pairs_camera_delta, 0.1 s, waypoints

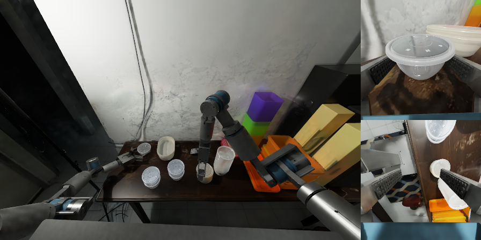R 101 247 601, 3 79 61, 21 -60 77, 89. L -272 238 993, 65 -24 72, 75 39 -54, 91. Base. Camera 813, -2 -80 -60

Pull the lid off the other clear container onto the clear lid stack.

R: position x=+0 y=+0 z=+0 rotation rx=-0.4 ry=+0.0 rz=+0.7 grip=+3 | L: position x=+0 y=+3 z=+0 rotation rx=-0.2 ry=-0.1 rz=+0.1 grip=-15 | base forward=+0 left=+0 turn_left=+0.0
